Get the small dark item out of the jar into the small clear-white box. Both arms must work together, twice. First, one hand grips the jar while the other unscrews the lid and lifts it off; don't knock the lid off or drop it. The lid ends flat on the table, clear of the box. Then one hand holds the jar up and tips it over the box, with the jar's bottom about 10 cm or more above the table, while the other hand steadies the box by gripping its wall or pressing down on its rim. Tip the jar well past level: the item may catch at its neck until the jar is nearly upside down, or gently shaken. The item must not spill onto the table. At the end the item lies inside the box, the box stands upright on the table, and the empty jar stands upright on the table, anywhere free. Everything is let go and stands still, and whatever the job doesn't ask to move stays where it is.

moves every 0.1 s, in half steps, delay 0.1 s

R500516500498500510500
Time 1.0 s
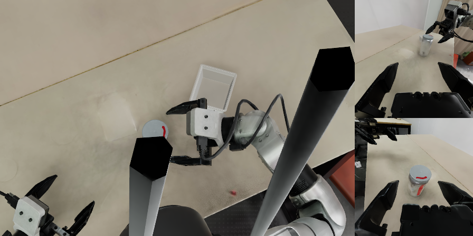C570 R491745331409540506503491600086e560734291 L451742305556526578582490444086e439736224

R501534503494502519500
R498546504492502529500
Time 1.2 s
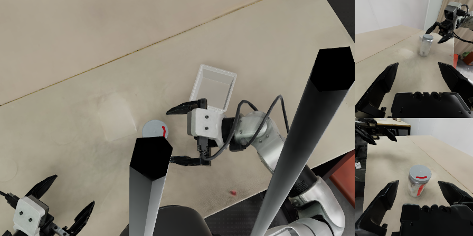C570 R491745331408539506503492600086e560734290 L451742305556526578582490444086e439736224

R497548503492502531500
R493544501493502534500
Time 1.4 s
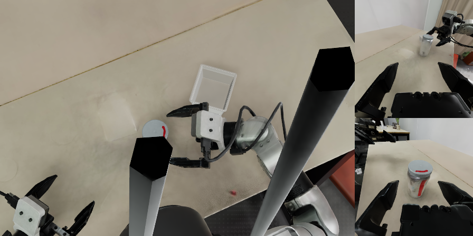C570 R491750331404528507506496600086e557738287 L451742305556526578582490444086e439736224

R489542500491502533500
R478538500494500521500 L500496506503506508486
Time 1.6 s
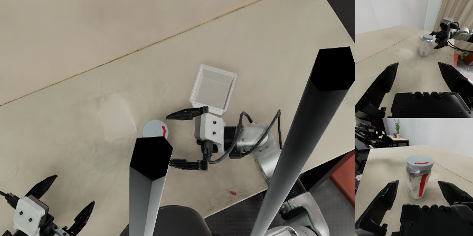C570 R490754332402518508508499600086e554741285 L451742305556526578582490444086e439736224

R468532500497498512500 L500492511507510514486
R467522497 L499488517514518525492
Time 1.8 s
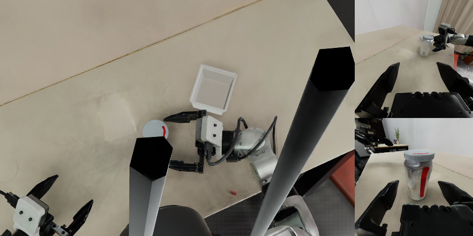C570 R489757332401513509509502600086e551742285 L451742305557525578582491444080e439736225

R469516496 L500486522515522532500
R482506497500498500460 L499484523516524535500
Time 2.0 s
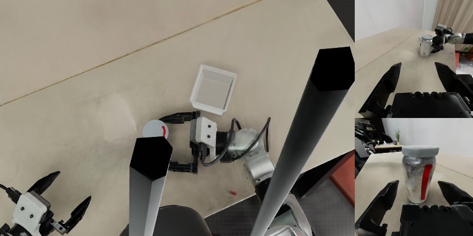C570 R486759332401511508508502600086e548743286 L451741307559527576579501438072e437735227

R489502495500498500460 L499486523516524535500
R493488497503500497460 L499486523516526535500
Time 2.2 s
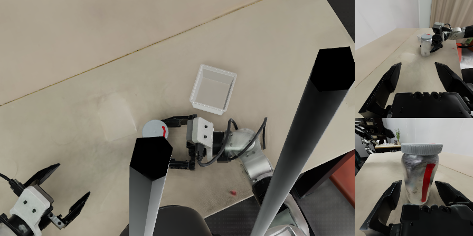C570 R485760332401511508508502600062e547743287 L451739309562529573573512433072e434734231

R491476496509502495460 L498486525517526537500
R486466498519506486460 L496488524517524537500
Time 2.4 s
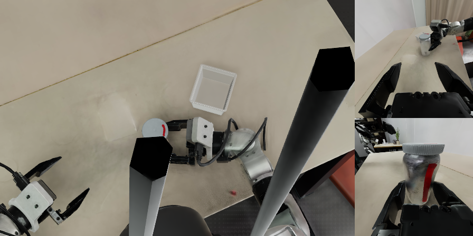C570 R485759333401512509509501600053e547743286 L451737311565532569566523428072e432733234

R482464501527510481460 L496488524515524537500
R476468505531514476490 L496488524515524537500
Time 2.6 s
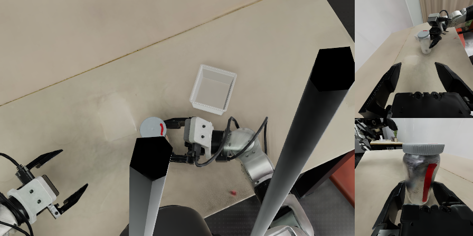C570 R484757333402516513512495599053e549743286 L451736313566535566557534425072e431732238

R472470506533514477490 L498488525515524537500
R468476509534516475490 L498490525518524535500
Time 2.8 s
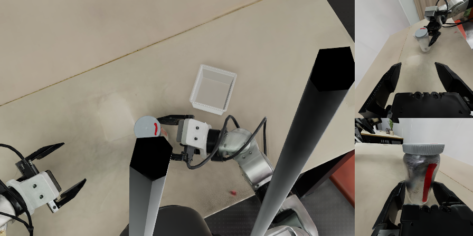C570 R482754334404522519516484597053e550743285 L451735316567539563547543423072e429731242

R469482511534516475490 L498488525518524535500
R466484514534516475490 L498488527518524535500
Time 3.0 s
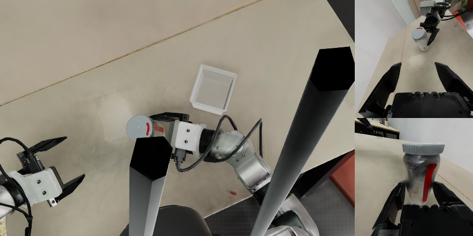C570 R480753336407526527520474594053e550742285 L452734318567543560536552423072e428730246

R466486514534516475490 L499490528517526537500
R466490514534516475490 L501492529517526537500
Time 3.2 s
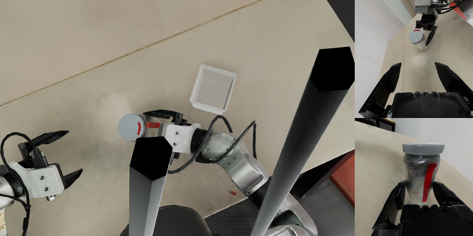C570 R478751337411530534522463590053e549742287 L452733320567547558525559423072e428728250

R466492514534516475490 L501492529516524535500
R469494513531516476490 L504496528515522532500e493468538
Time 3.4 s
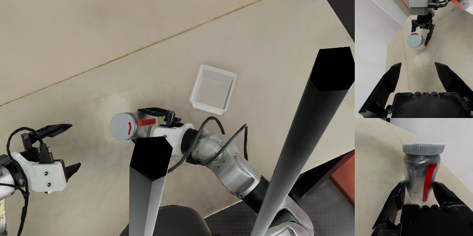C570 R475751339416533542523452585053e547742288 L452732323566551555512565425072e427726255

R472496510528514479490 L504496523514520529500e493468532
R477496508523510481490 L503498519512516524500
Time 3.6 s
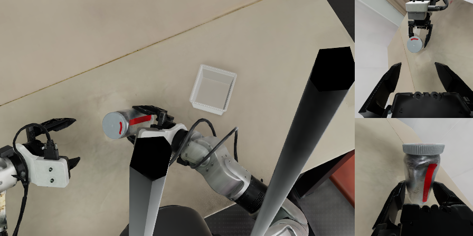C570 R473751340419535547523445580053e545743290 L453732325565554553503569427072e427725257

R483496504515506489490 L503496514507510514500
R484496502515506491490 L504496512508508512500
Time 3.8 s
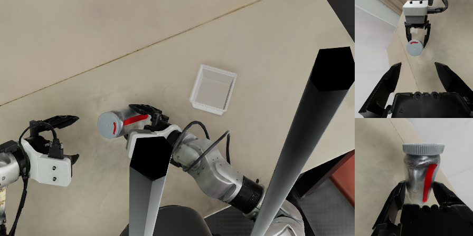C570 R471751342424537553523438575053e543743291 L453732326564558551492571430072e427723260

R484494502516506492490 L504496512510510513500
R482494506518506488490 L507496514511512515500
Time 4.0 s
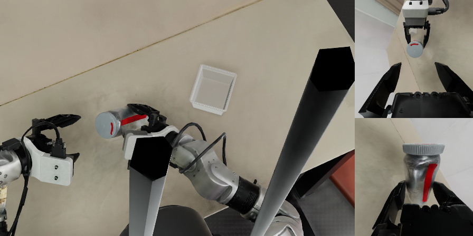C570 R471751342425537555522436573053e542743291 L453733327563559551490571430072e427722261

R484496508518508488490 L507496516512512518500e498478516
R485496505515506491490 L504496510509508515500e494478508
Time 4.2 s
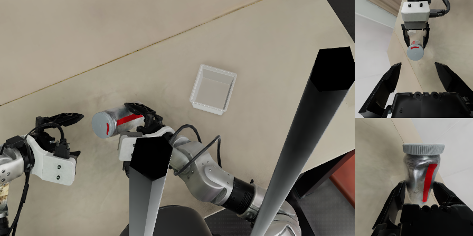C570 R469751343428537559521431569053e540742292 L454733328562560550483573434072e427722262

R491498501509502495490 L501494507506504507500
R494494500 L500490504
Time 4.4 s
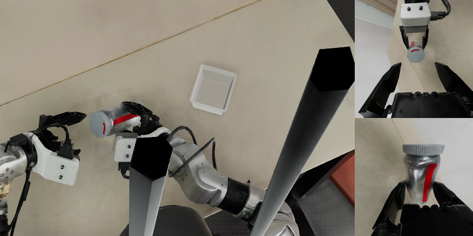C570 R468751343430537562521428566053e539742293 L455734328561562549478573435072e427720263

R496492500 L498486506
R494492500 L498484506
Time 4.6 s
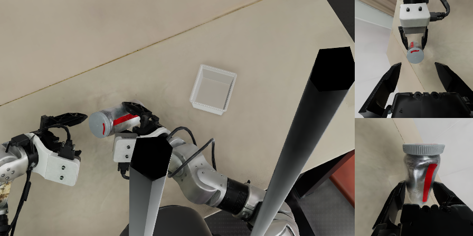C570 R468751343431537562520428566053e539742293 L455735328561563549477573435072e427720263

R494492498 L497484507
R494494498 L498486506
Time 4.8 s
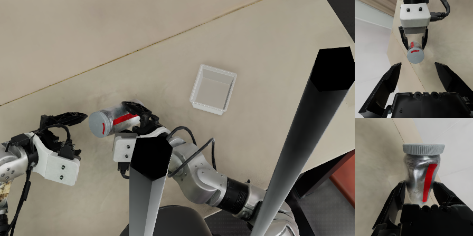C570 R468751343431537562520427566053e538742293 L455734328561562549477573436072e427720263

R496496498 L498490504
R498496499 L500494500
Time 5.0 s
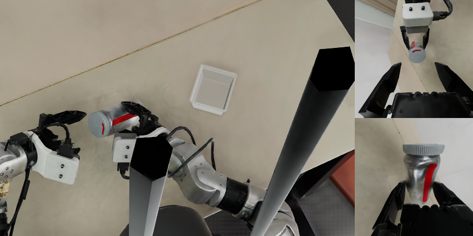C570 R468751343430536562520427565053e538742293 L454733329561562550477573436072e427719263

hold
hold
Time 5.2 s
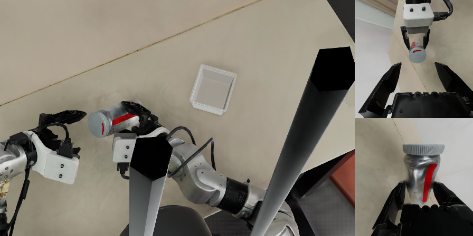C570 R468751343430536562520427565053e538742293 L454733329561562550477574436072e427719263

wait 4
L513516512499504497500
L525530523497506497500
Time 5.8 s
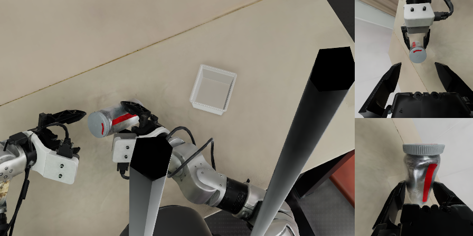C570 R468750343430536562520427565053e538742293 L455733329561561550478574437072e427720264

L532540528496506498500
L529544525
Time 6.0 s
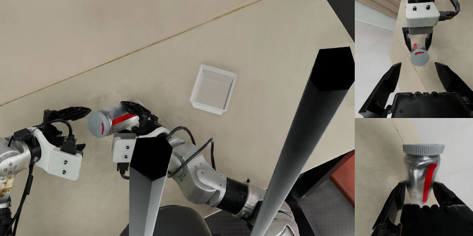C570 R468750343430536562520427565053e538742293 L457734331564560549478575437072e429721266

L521534517
L516526513
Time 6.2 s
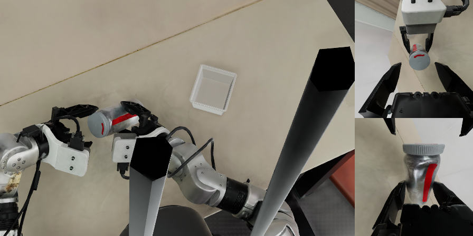C570 R468750343430536562520427565053e538742293 L460737333564560548478574437072e430722268

L508514506499500502460
L506510502499502502460
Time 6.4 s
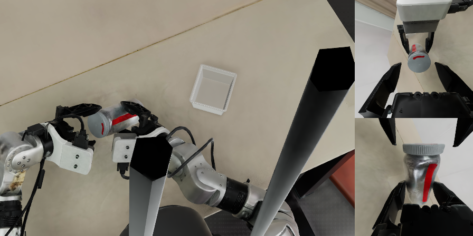C570 R468750343430536562520427565053e538742293 L461739334564560548478574436065e431722269

L504506500499502502460
L504504500500502500460
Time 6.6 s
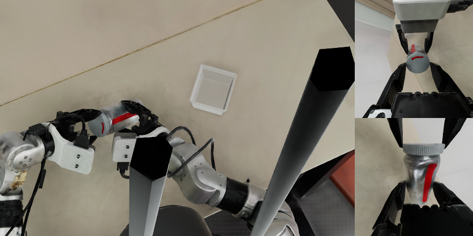C570 R468750344431535563521426564053e538742293 L461739334564560548478574436050e431722269

R499502497 L504504500499500502460
L504504500499500502460
